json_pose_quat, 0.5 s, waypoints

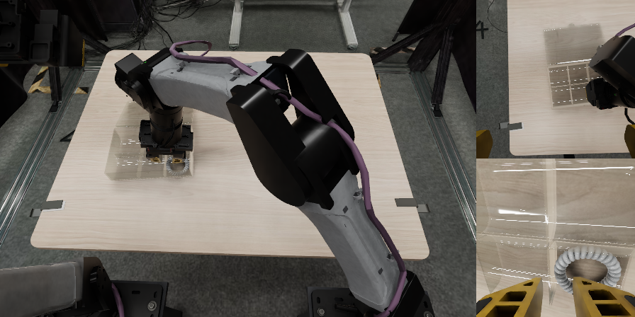R 288 161 42, -3 21 -98, 10 -97 -21, 22. L 271 271 322, 47 -1 -88, 1 -100 1, 94. Camera -29 -11 574, 51 3 -86, 3 -100 -1
{"right": {"position": [0.288, 0.161, 0.042], "rotation": [0.105, -0.993, -0.052, 0.012], "gripper": 0.022}, "left": {"position": [0.271, 0.271, 0.322], "rotation": [0.006, 0.971, 0.006, 0.240], "gripper": 0.094}}

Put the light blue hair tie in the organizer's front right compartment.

{"right": {"position": [0.295, 0.175, 0.111], "rotation": [0.070, -0.996, -0.055, 0.002], "gripper": 0.061}}
